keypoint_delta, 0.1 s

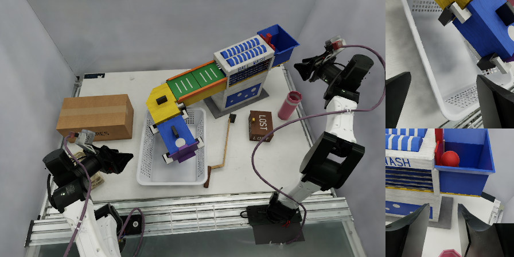R 397 604 637, -51 5 86, 85 -10 51, 36. L -256 718 327, 55 26 80, 79 -48 -39, 83. Camera 932, -1 86 51, 100 1 0

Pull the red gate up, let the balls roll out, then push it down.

R467476552503510499495514496 L500500500504497498497502502
